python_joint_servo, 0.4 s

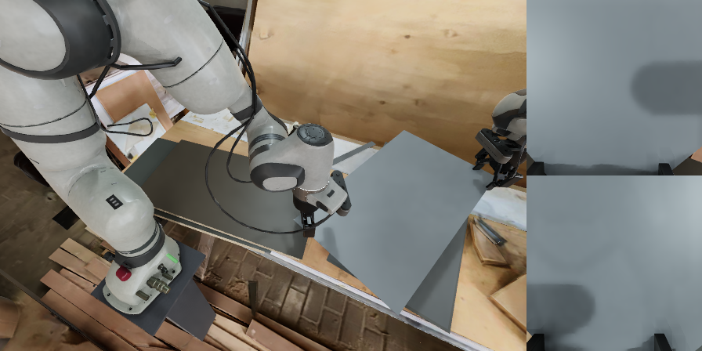R joints 13 37 -18 -93 18 125 -130, 676 -439 105, -3 7 -100, 90 43 0, 75. L joints -12 5 -42 -149 7 157 3, 266 42 93, 4 -9 -100, -90 -44 0, 76. Camera -123 -5 744, 59 28 -76, 43 -90 0
right.servo_j([0.219, 0.646, -0.321, -1.630, 0.308, 2.181, -2.261])
right.gripper.move(0.075)
left.servo_j([-0.201, 0.081, -0.732, -2.598, 0.127, 2.742, 0.056])
left.gripper.move(0.076)

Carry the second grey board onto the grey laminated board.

right.servo_j([0.143, 0.831, -0.247, -1.300, 0.292, 1.993, -2.392])
right.gripper.move(0.036)
left.servo_j([-0.438, 0.284, -0.615, -2.339, 0.417, 2.664, -0.468])
left.gripper.move(0.036)
